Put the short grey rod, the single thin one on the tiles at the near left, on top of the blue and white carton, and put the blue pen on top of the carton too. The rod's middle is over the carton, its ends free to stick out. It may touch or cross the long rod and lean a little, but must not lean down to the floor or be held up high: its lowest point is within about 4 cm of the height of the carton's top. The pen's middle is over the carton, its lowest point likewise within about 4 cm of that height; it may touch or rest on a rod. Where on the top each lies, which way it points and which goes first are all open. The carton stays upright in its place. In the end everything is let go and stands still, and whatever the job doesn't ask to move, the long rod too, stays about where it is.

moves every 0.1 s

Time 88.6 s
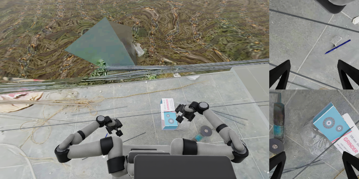C556 R595764370499600499426500567089e623686291 L462793351507599491420500440073e412702291

R514502502 L495505497498492499493
R514501502 L495505497498491499494
R515501502 L494506497498491499500
R516502502 L494506498498492499500
R515502502 L494505498499492499500
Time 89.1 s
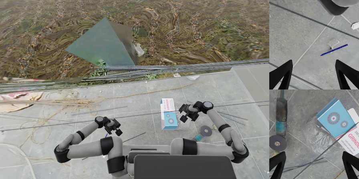C556 R602765370499600499426500567089e623686290 L459795351510599491429500430066e412700290

R515502501 L495505497499491498494
R515501502 L495506495498491499494
R515502502 L494506497498492499500
R515502502 L495506497498492498500
R514502501 L494506497498491499500
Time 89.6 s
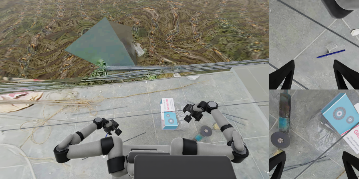C556 R609765371499600499426500567089e624686291 L457797350514599490439501420060e412698290

R514502502 L494506496498491499494
R514502502 L495506496499492499494
R514502502 L494506497499491499500
R513502502 L494506497498491499500
R513502503 L494506497498492499500
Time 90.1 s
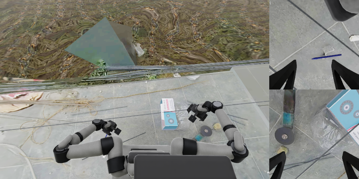C556 R618765371500600499426501568089e624687291 L455800350517598491451500413054e412697289

R513503503 L494506496499492498494
R512503503 L494506496499491498494
R510504502 L493506497499491499500
R511503503 L494506497499491499500
R510503503 L494506496498492499500
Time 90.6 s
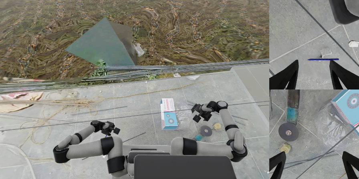C556 R626765371500600499426501568089e624689292 L452802349521597493463501407048e412697289

R510503503 L493506496498492499495
R511504503 L494506497499491499495
R512504503 L494507496499491499500
R511504503 L494506497499491499500
R509503503 L494506497499491499500
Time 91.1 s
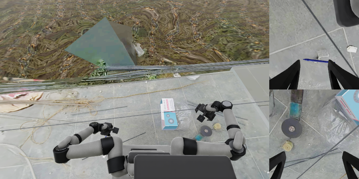C556 R633766372500600499426501568089e624691294 L450804348525597495477501403043e412696289

R504503503 L491508496499488498500
R499503502 L489510495499485497500
R497503502 L490509495499488498500
R498502501 L491508496499487498500
R498502501 L490509496499484498500
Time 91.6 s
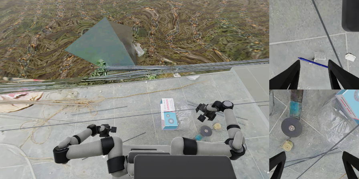C556 R634766372499600499426500568089e624692295 L447808348530595501500501400043e412696288

R498502501 L489509495499488499500
R498502501 L490509496500488498500
L490509496500485497500
L491509495499488498500
L491508496500488498500
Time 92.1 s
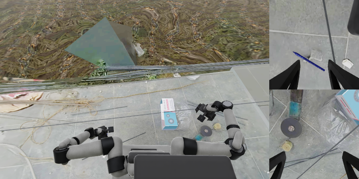C556 R633767372499600499426500567089e624692295 L442812347533594508522501402043e413697288

L490509497500484498500
L492509494499487498500
L492509495500488498500
L490510496501485497500
L492509495500488498500
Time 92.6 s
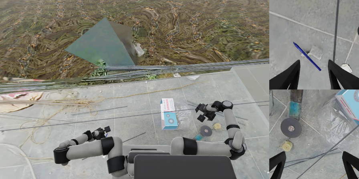C556 R633767372499600499426500567089e624692295 L436816345533593517545501411043e412698287

L493509496500488498500
L493509498501485497500
L493510495501488497500
L495511495501489498500
L495512498501487498500
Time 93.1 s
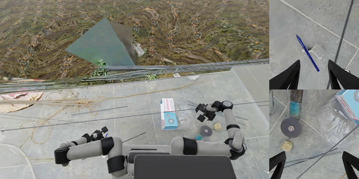C556 R633767372499600499426500567089e624692295 L432820345531591527563501423043e412701287

L495512496501487497500
L496513496501488497500
L496514496501489498500
L498515497501488498500
L499512496501491498500
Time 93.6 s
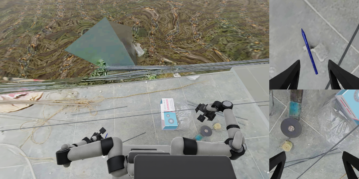C556 R633767372499600499426500567089e624692295 L430826344528589536578501437043e412706287

L500512497501493498500
L498512498501492499500
L500513498501492499500
L500512498501493499500
L500511498500493499500
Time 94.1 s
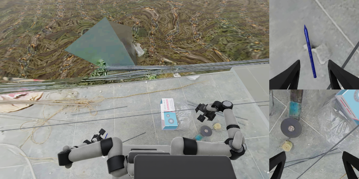C556 R633767372499600499426500567089e624692295 L429832344524588541585501447043e412711286

L500508498500495499500
L500507498500496499500
L499508499500496499500
L501508499501496499500
L501507500501496499500
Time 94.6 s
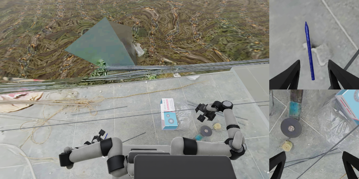C556 R633767372499600499426500567089e624692295 L429836343523588543588500453043e412715286

L500506499500496500500e503505504
L500505500501497500500e503504504
L502503505502498499500
L500500511503497500500
L498503504501497500500
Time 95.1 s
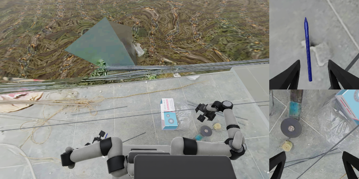C556 R633767372499600499426500567089e624692295 L429839342521587544590500457043e413718286

L500505500500497499500
L500505501500497499500
L501504502501497500500
L500505501501497500500
L500506499500497499500
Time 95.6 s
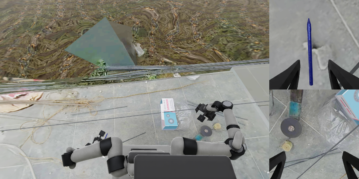C556 R633767372499600499426500567089e624692295 L428841343519587546592500460043e414720286

L500505499
L500502500
hold
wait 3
L500502501501499500500
L500504501
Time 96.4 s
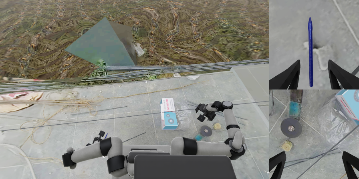C556 R633767372499600499426500567089e624692295 L428842343519586547593500462043e414721286

L500505501
L500505501
L500503501
L501503500500499500500
L500504501
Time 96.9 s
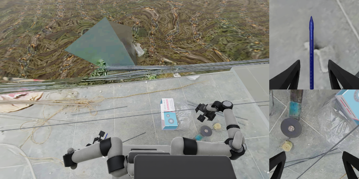C556 R633767372499600499426500567089e624692295 L428844344519586547593500463043e414723286

L500505501
L500505501
L500504500
L501504500499500500494
L500505500500500500494
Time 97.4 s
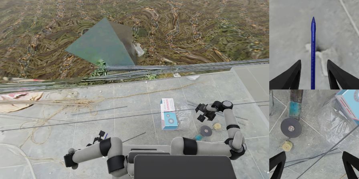C556 R633767372499600499426500567089e624692295 L427845345518586548594500465038e415726286

L500505500
L500506499
L501504500
L501504500
L501504500
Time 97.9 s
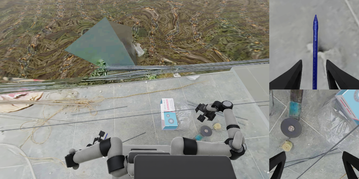C556 R633767372499600499426500567089e624692295 L427847345517586548594501465037e415728286

L501505500499500500500
L501505501
L501504500
L501505498499500500494
L501506497499501500494
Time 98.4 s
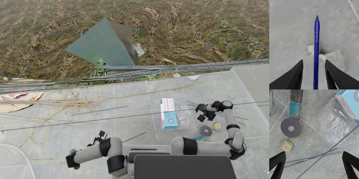C556 R633767372499600499426500567089e624692295 L427849346517586549594501466032e416730286

L501504498
L501504498
L501505499
L501504498
L502505498
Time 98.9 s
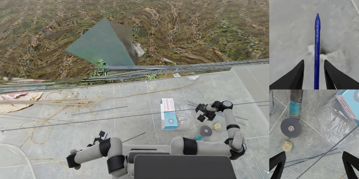C556 R633767372499600499426500567089e624692295 L427850346517586549594501466030e416731286

L500500500500500500500
hold
hold
L502501499
L501501499499500500470
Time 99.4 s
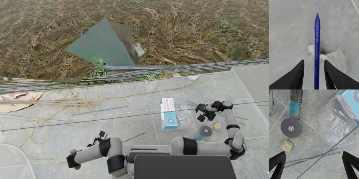C556 R633767372499600499426500567089e624692295 L427850346518586548594500465023e416731286

L502501499500500500470
L499500499499500500485
L499500499499500500494
L499500500500500500494
L499500499500500500494
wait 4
L509483503500504500494
L519466506500507500494
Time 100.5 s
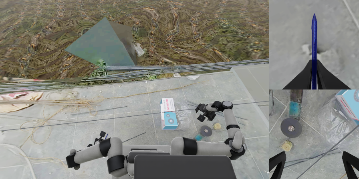C556 R633767372499600499426500567089e624692295 L431848345521586546593498462007e415728286

L526453510500510500494
L522447516502510502494
L524447516502510502494
L528450511501511501494
L534455513501512501494
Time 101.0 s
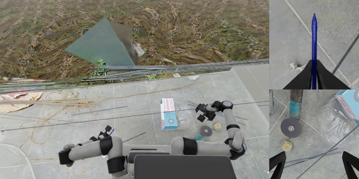C556 R633767372499600499426500567089e624692295 L445824350528586543585499447007e413710288

L538459516501512501494
L530474512501508500494
L520487507501504500494
L513494503500503501494
L517494504500504500494
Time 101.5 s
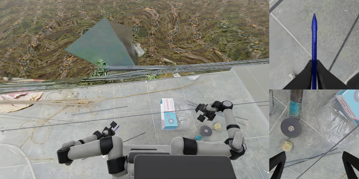C556 R633767372499600499426500567089e624692295 L455814354531587539579500439007e413706289

L518493505501504499494
L517491507501504500494
L517491506501504500494
L516492507502503500494
L515494507501503500494
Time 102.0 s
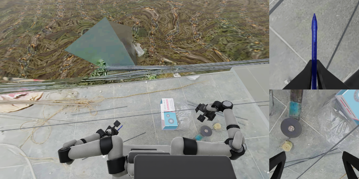C556 R633767372499600499426500567089e624692295 L462813356533587537576499435007e413708290

L516495507501503500494
L518494508502504500494
L518494508502504500494
L517494508502503500494
L517494509502503500494
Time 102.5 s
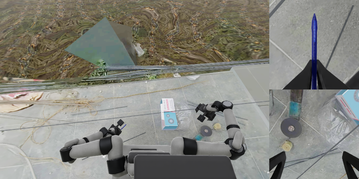C556 R633767372499600499426500567089e624692295 L469812358535587536573499432007e414711292

L517495508501503500494
L516495508501503500494
L516495508502503500494
L517495508502503500494
L518496508502503500494
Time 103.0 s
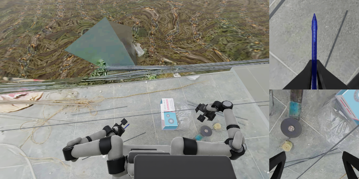C556 R633767372499600499426500567089e624692295 L476812360536587534571498429007e415716294

L517495509502503500494
L516496509502503500494
L515497509502503500494
L516497508
L513498508501502501494
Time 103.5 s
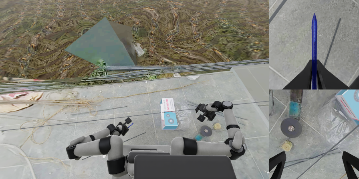C556 R633767372499600499426500567089e624692295 L485811362539586533568498426007e417721297

L513498509
L513497509502502500494
L514497509502503500494
L513498508501503501494
L514498508
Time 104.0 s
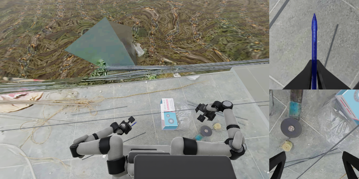C556 R633767372499600499426500567089e624692295 L491811365539586532565499424007e420726300

L515498507501502500494
L514499507501503500494
L513499507501503501494
L513498507
L515498507501503500494
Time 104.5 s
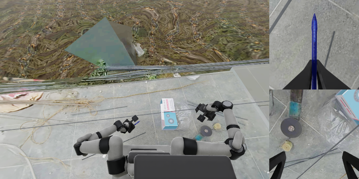C556 R633767372499600499426500567089e624692295 L498811368540586532563499422007e423731304

L515499506501503500494
L515499506
L516499505501503500494
L515499505501503500494
L513499506501503501494
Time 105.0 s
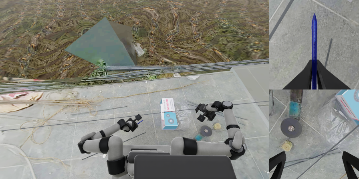C556 R633767372499600499426500567089e624692295 L505811370541586531560500420007e427735307

L514498505e509513504
L515498505500503500494e510514504
L516498507
L518499503500503499494
L515500504
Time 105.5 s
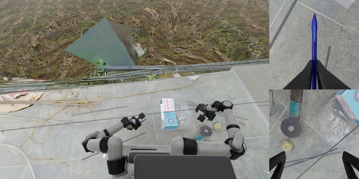C556 R633767372499600499426500567089e624692295 L512810373542586530557500418007e432740310

L514500504500503501494
L516499505501503500494
L516499506501503500494
L514499506
L514498505500503501494
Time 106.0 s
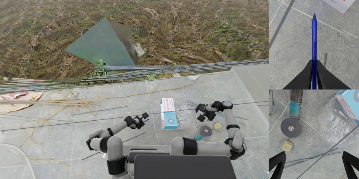C556 R633767372499600499426500567089e624692295 L519811375543586528555499416007e437743314

L515498505501503500494
L515498506501503500494e511507506
L515499505
L516499505500503500494
L515498506
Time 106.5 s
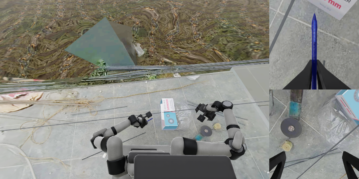C556 R633767372499600499426500567089e624692295 L526811377544586526551499414007e442745317

L514499506501502500494
L515497506501503500494
L515498505501503500494
L515498506501503501494
L515499505
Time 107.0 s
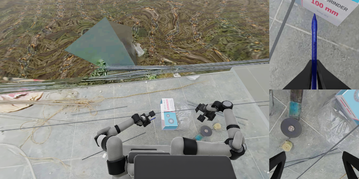C556 R633767372499600499426500567089e624692295 L533812379545586524548499412007e448746321

L515498505501503500494
L515498505501503500494
L515499506
L516497506501503500494
L516497505501503500494
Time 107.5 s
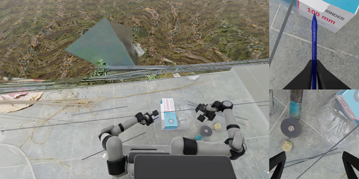C556 R633767372499600499426500567089e624692295 L540812382546586523545499411007e454747324

L514498506501503500494
L515498505501503500494
L516498506
L517497506501503500494
L517497505501504500494
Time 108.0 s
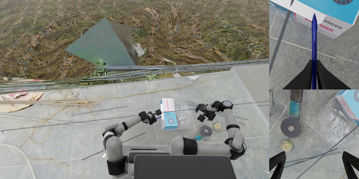C556 R633767372499600499426500567089e624692295 L546812384546586521542499409007e460746327

L516497506501503500494
L517497506501503499494
L516497506501503499494
L515497506
L516497506501503500494
